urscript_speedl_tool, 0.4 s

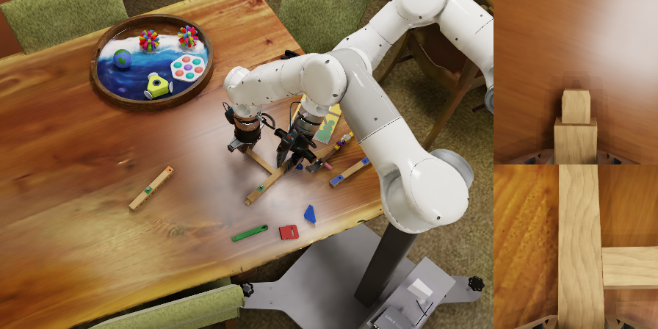R 106 1189 693, -35 87 -36, -71 0 71, 20. L 3 1183 757, 0 100 1, 70 -1 71, 18. Camera 1204, 0 86 51, 100 0 0

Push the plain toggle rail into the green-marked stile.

speedl(in_tool([-0.001, -0.001, 0.000, 0.00, 0.00, 0.00]), a=5) # right
rq_move(156) # right
speedl(in_tool([-0.001, 0.000, 0.000, 0.00, 0.00, 0.00]), a=5) # left
rq_move(255) # left
